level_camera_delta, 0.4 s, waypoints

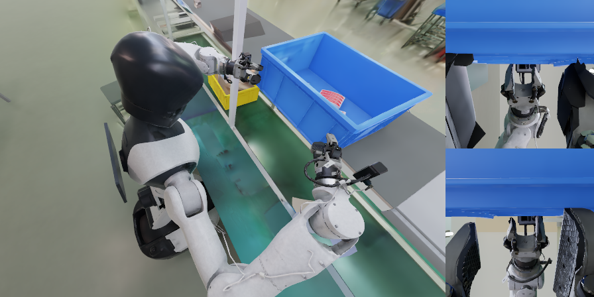R 329 412 286, 28 0 96, 0 100 0, 42. L 160 416 635, 92 0 -39, 0 -100 0, 42. Camera 1054, 0 85 52, 100 0 0

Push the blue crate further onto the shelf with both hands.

R535503513499501501499 L530500517500499500501
